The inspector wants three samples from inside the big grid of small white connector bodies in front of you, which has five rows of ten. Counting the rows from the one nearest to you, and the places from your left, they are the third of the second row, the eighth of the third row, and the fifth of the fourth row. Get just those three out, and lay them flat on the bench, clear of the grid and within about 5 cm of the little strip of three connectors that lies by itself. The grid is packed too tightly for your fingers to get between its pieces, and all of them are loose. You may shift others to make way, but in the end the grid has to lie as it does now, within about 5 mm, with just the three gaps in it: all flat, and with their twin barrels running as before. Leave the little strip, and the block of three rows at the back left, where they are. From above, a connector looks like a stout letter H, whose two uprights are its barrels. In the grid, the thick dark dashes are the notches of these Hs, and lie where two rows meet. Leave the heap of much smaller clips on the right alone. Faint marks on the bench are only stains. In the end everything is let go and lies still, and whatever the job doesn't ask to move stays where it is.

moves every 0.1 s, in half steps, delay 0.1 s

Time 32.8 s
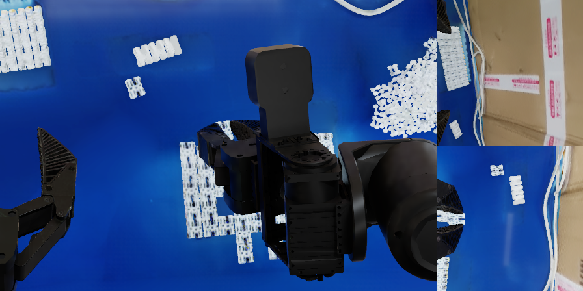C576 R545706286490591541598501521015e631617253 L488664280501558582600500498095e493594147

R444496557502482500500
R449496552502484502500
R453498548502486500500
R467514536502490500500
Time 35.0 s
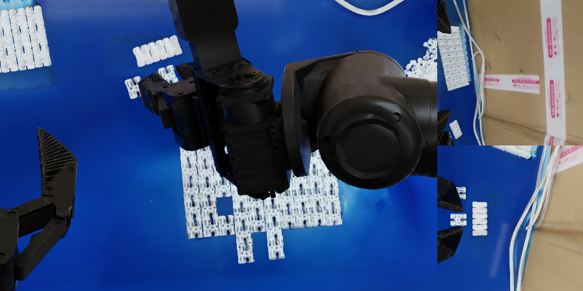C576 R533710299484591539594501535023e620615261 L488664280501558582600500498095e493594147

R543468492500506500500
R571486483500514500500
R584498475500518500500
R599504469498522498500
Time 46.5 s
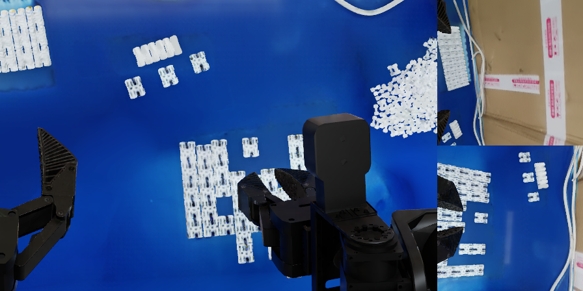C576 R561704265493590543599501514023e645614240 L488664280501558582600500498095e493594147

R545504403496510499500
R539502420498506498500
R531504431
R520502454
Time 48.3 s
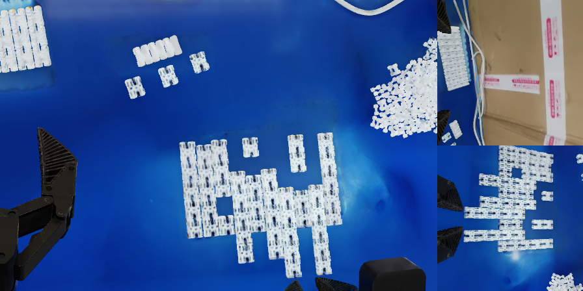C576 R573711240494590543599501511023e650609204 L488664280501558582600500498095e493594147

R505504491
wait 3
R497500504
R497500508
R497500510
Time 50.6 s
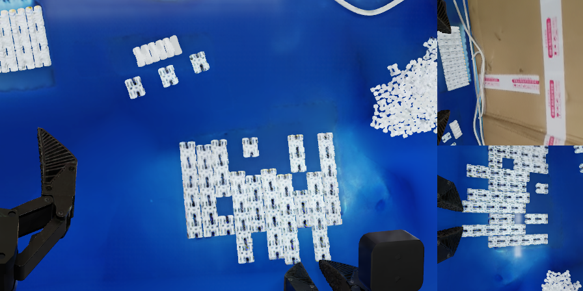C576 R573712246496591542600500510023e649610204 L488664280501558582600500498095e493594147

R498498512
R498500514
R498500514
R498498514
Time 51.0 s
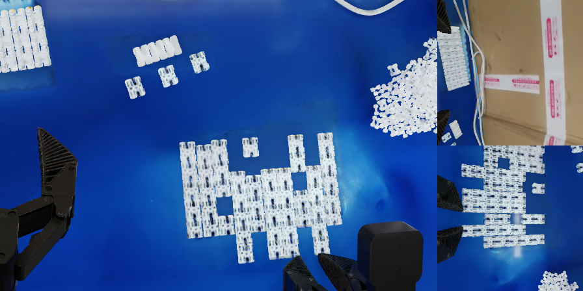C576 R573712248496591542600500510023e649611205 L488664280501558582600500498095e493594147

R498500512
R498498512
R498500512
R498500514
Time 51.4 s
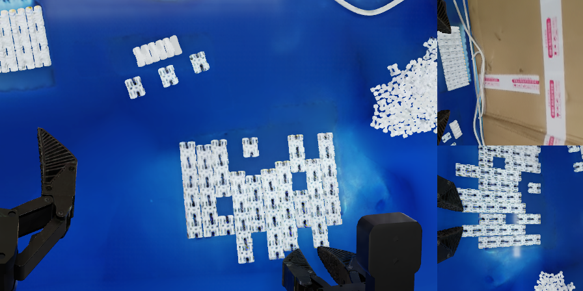C576 R573712250496591542600500510023e649611206 L488664280501558582600500498095e493594147

R498498514
R498498512
R498500512
R498500514
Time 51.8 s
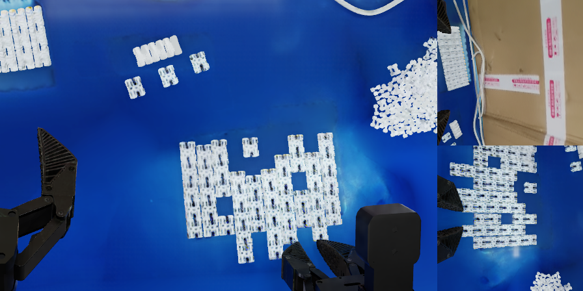C576 R573712252496591542600500510023e649611207 L488664280501558582600500498095e493594147

R498500514
R498500512
R498500512
R498500512
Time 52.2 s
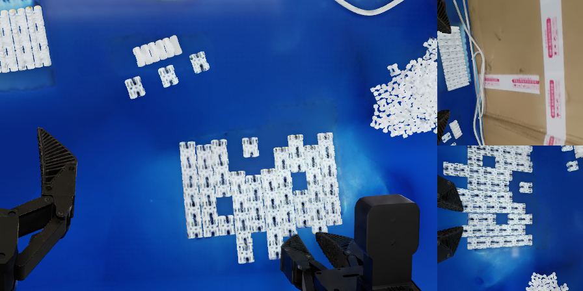C576 R573712254496591542600501510023e648612208 L488664280501558582600500498095e493594147

R500500512
R500500512
R498500512
R499500510
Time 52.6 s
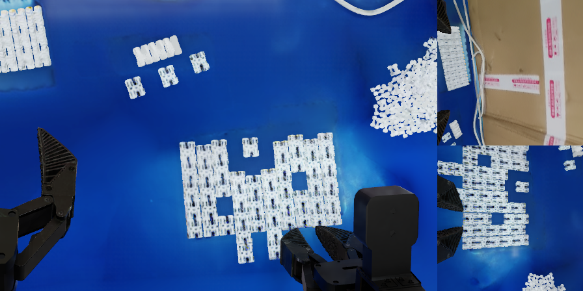C576 R573712256496591542600500509023e648612209 L488664280501558582600500498095e493594147

R499500506
hold
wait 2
R503494496
R505488491
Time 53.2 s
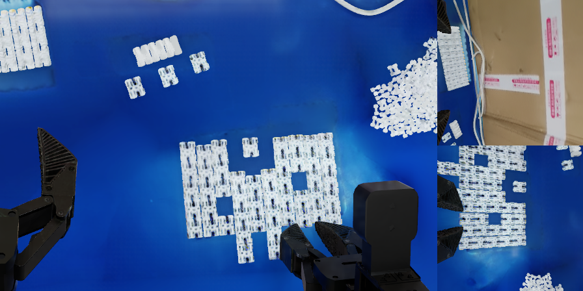C576 R572711256496591542600501509023e648612209 L488664280501558582600500498095e493594147

R502480482
R501474478
R482482469
R468492464
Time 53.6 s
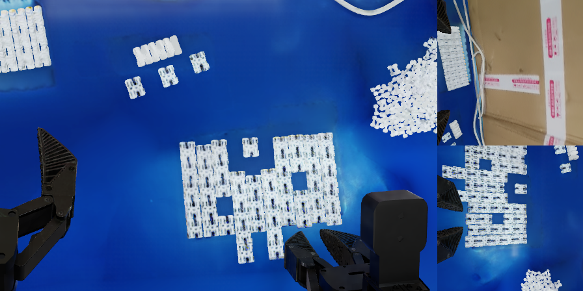C576 R572707253496590542600500509023e648612207 L488664280501558582600500498095e493594147

R453498456
R451500455
R457510460
R464520465
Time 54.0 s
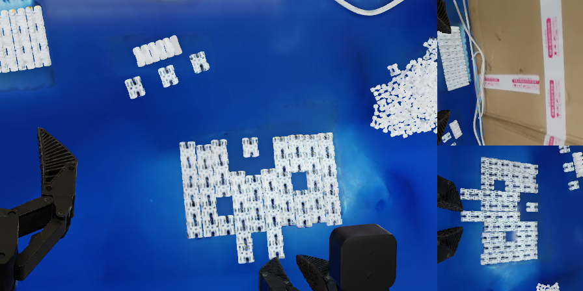C576 R563708246496591542600500509023e643614204 L488664280501558582600500498095e493594147

R479522479
R487520488
R493512505
R494504515
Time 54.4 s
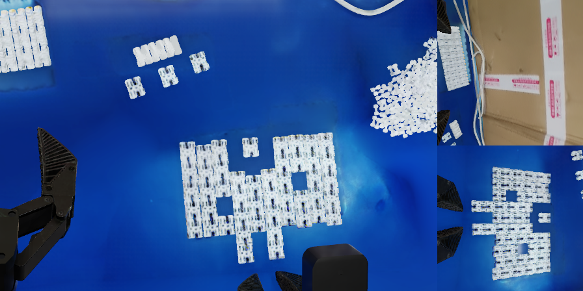C576 R561711243496591542600500509023e639615202 L488664280501558582600500498095e493594147

R496500514
R499498506
R498500500
hold
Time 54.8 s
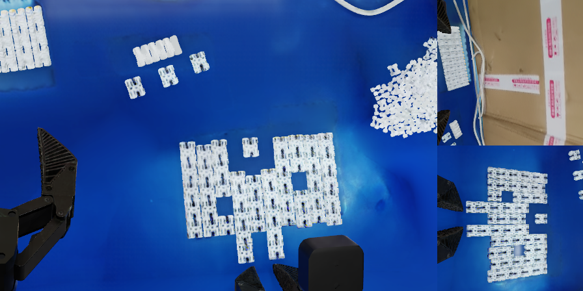C576 R560712245496591542600500509023e639616203 L488664280501558582600500498095e493594147

R500500502
R499500506
R499500510500498500500
R498498512
R498498512
R500500512
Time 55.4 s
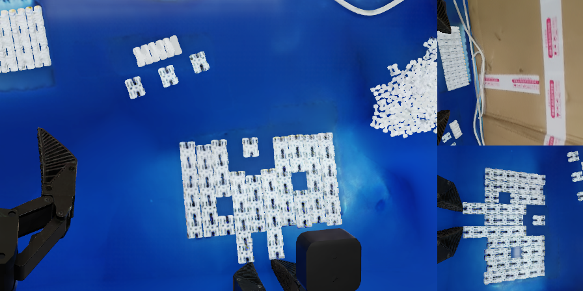C576 R559712246495591542599500510023e638616204 L488664280501558582600500498095e493594147

R500500512
R500500512
R499498510
R498498512
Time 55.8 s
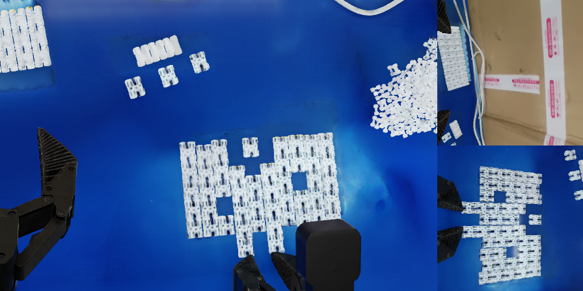C576 R560712248495591542599500510023e638616205 L488664280501558582600500498095e493594147

R498498512
R498500512
R499500510
R499500510
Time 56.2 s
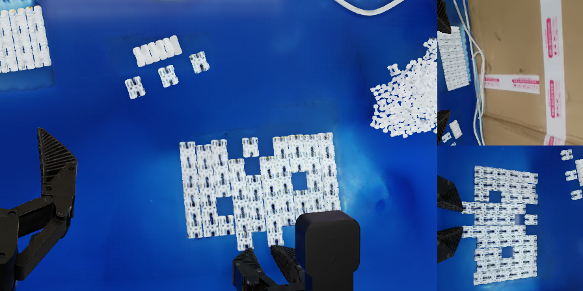C576 R559712250495591542599500510023e638617206 L488664280501558582600500498095e493594147

R498500512
R496498512
R496498512
R499500510
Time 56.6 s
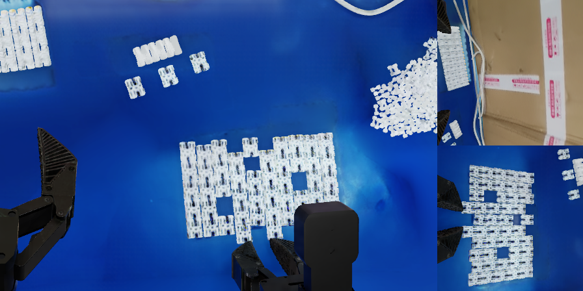C576 R559712252495591542599500510023e638617207 L488664280501558582600500498095e493594147

R498500512
R498500512
R498500512
R499500510
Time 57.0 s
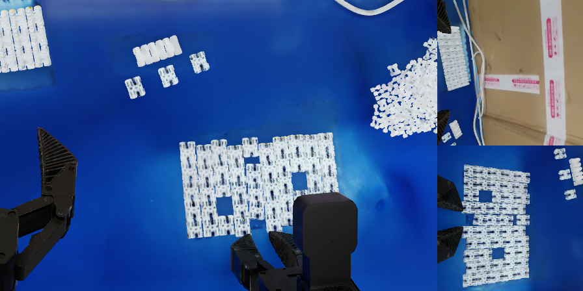C576 R559712254495591542599500510023e638618208 L488664280501558582600500498095e493594147

R499500506
hold
hold
hold
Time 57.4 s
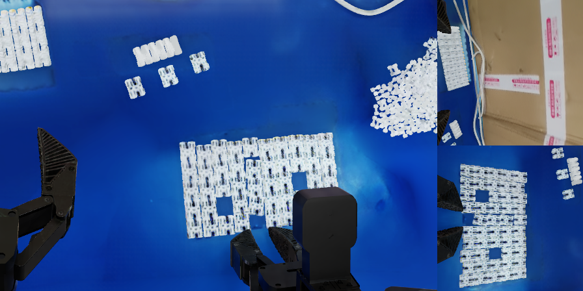C576 R559712255495591542599500510023e638618208 L488664280501558582600500498095e493594147

R503494496
R503488492
R501474508
R499462526
R494472562
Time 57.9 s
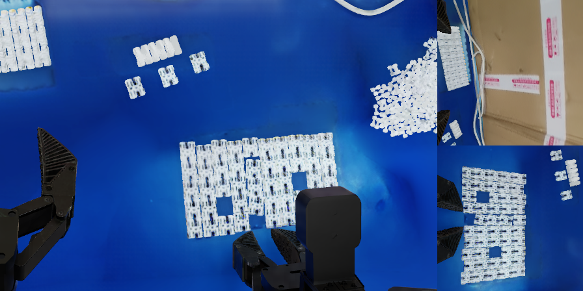C576 R559708255495591541599500510023e638618209 L488664280501558582600500498095e493594147

R492490580
R492498594
R490498595
R489496601
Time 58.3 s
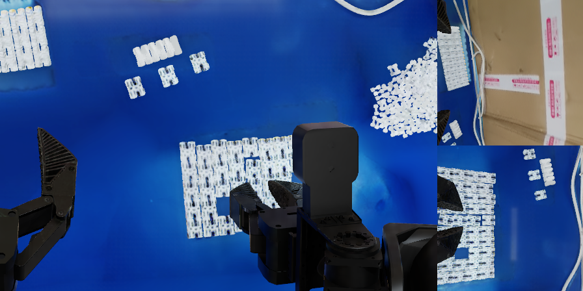C576 R557707272495591541599500511023e636620218 L488664280501558582600500498095e493594147

R487496603
R491496567
R496494528
hold
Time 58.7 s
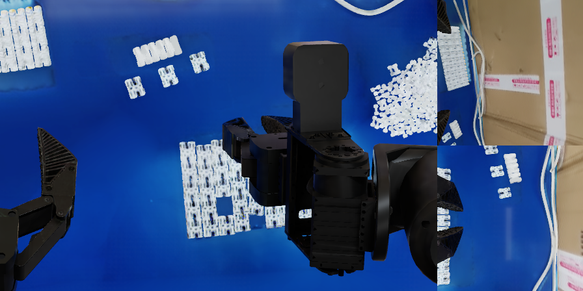C576 R555706285495591542599500510023e632622226 L488664280501558582600500498095e493594147

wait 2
R498512500500500502500e503498510
R500532502e509496536
R511540506502500498500e512494544
R513522508e507496527
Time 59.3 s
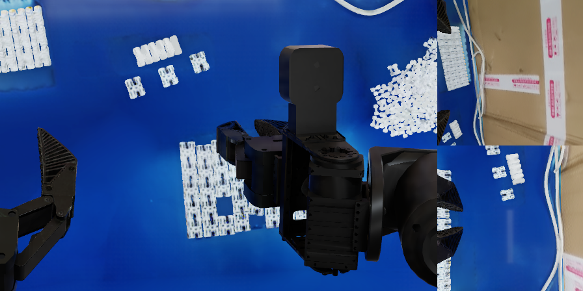C576 R555710285494591542600502509023e633621229 L488664280501558582600500498095e493594147

R506506503
R502500500
hold
hold
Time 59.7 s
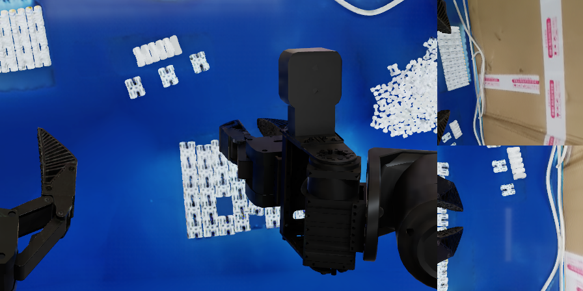C576 R556712285495590542600501510023e634621231 L488664280501558582600500498095e493594147

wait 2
R501500496
R501500492
R502500488
R502500488
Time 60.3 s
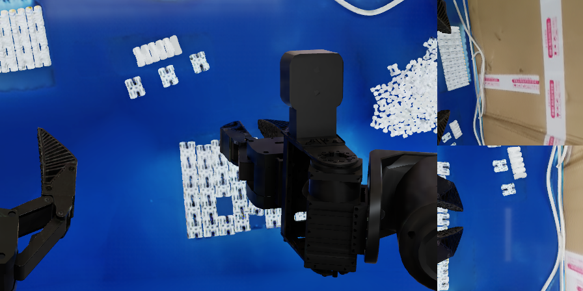C576 R556712285495590543600501510023e634621231 L488664280501558582600500498095e493594147

R502500488
R502500488
R502502486
R504502486
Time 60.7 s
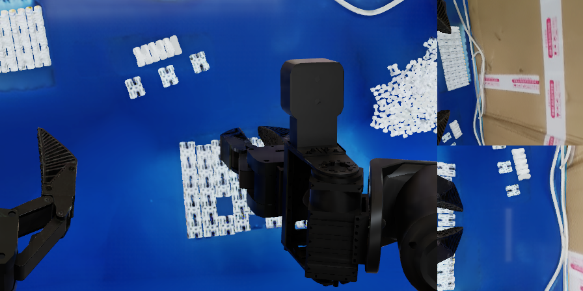C576 R556711283495590543599501510023e634621230 L488664280501558582600500498095e493594147

R503502494
R502500502
hold
hold
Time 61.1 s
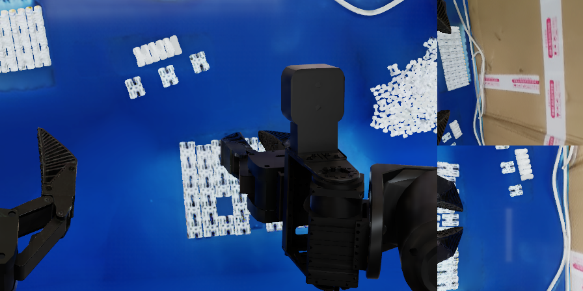C576 R556712282495590543599501510023e635621230 L488664280501558582600500498095e493594147

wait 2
R502502498498502500495
R502502498498502500495
R500500498500500500489
R498500498500500500492
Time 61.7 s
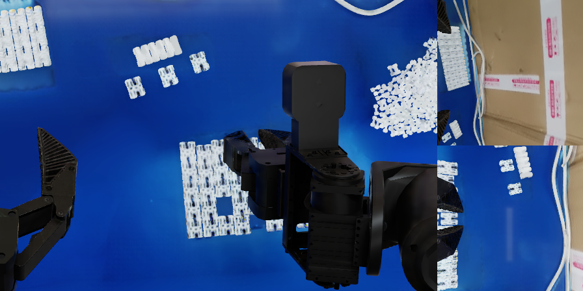C576 R557712282495591542600501509017e635621230 L488664280501558582600500498095e493594147

R499500496500500500494
R499502496
R501502496
hold
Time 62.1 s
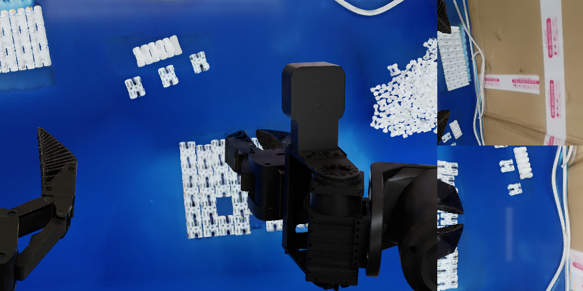C576 R556712282495590542600501509015e634621230 L488664280501558582600500498095e493594147

R500500502500500500506
R499500506
R498500512
R498500516
R500500518
R502500518
R502500514
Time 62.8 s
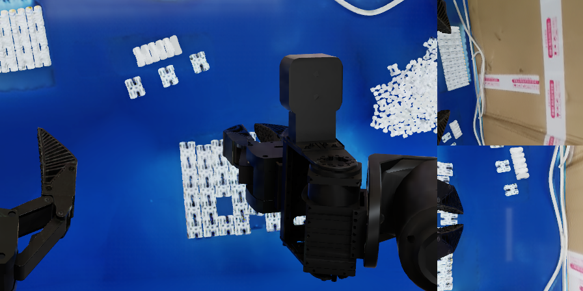C576 R556712285495591542600501510015e634621231 L488664280501558582600500498095e493594147

R501500510500500500514
R499500504500500500507
R499500504
R499498504
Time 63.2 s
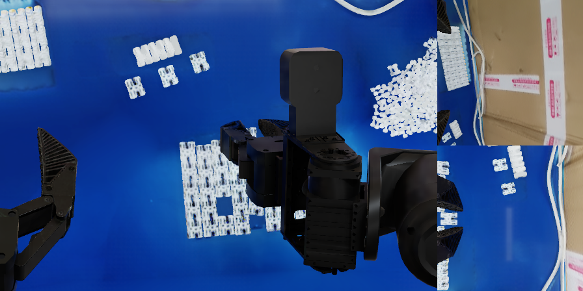C576 R556712285495591542600501510023e634621232 L488664280501558582600500498095e493594147

R499498504
R499498504
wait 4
R502492502500500500540
R502482500500500500540
R514478500500500500540
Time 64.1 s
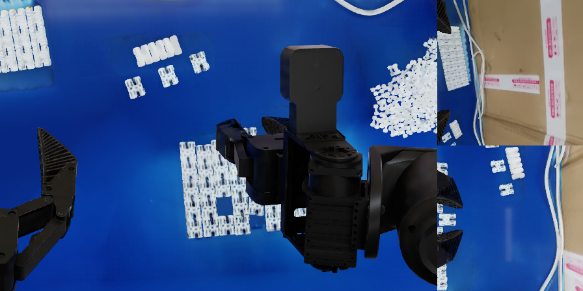C576 R556710286495590542600501509041e634621232 L488664280501558582600500498095e493594147

R523480497500500500540
R541490491498500498534
R550498486498500498522
R554508485500500498510
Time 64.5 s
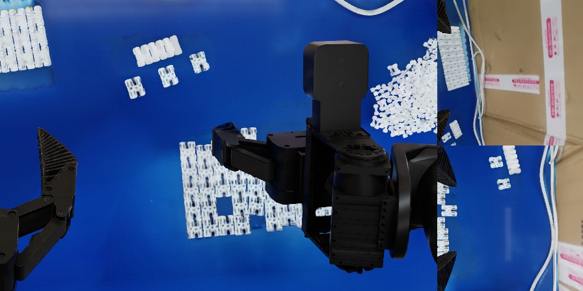C576 R561707286495590542600501509088e639619231 L488664280501558582600500498095e493594147

R547514482
R532512486
R521516491
R515520494
